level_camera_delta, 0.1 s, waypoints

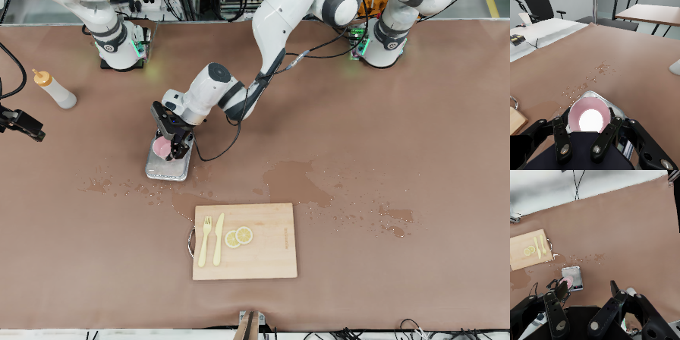R -522 597 300, -3 100 -2, -97 -2 23, 85. L -322 932 403, -61 71 -35, -51 -2 86, 75. Camera 1036, -2 94 33, 100 2 0

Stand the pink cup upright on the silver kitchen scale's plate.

L489503493496501502459
